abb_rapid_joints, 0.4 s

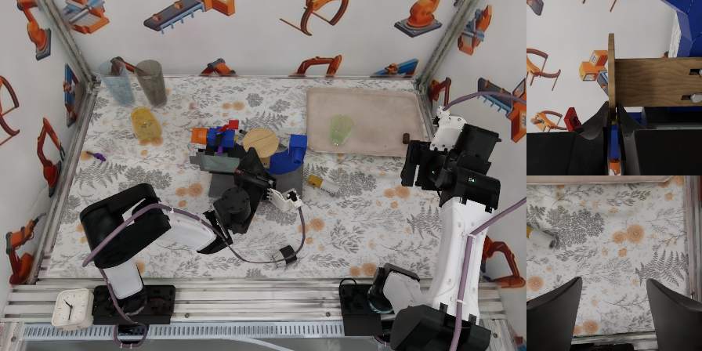R joints -22 55 60 -52 -12 -13, 241 -375 232, 70 -6 -71, -8 -100 1, 67. L joints -62 100 35 68 -38 93, 315 12 197, 93 -38 2, 2 0 -100, 5. Camera -172 7 954, 49 -2 -87, -1 -100 2
T_ROB_R: MoveAbsJ [-22.0,54.6,60.5,-51.9,-12.0,-12.8], vmax, fine, tool0;
T_ROB_R: g_MoveTo 66.8;
T_ROB_L: MoveAbsJ [-61.8,100.5,35.0,67.8,-38.2,93.1], vmax, fine, tool0;
T_ROB_L: g_MoveTo 4.9;

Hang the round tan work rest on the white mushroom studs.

T_ROB_R: g_MoveTo 65.6;
T_ROB_L: MoveAbsJ [-61.4,101.3,35.6,68.1,-38.5,93.2], vmax, fine, tool0;
T_ROB_L: g_MoveTo 0.0;
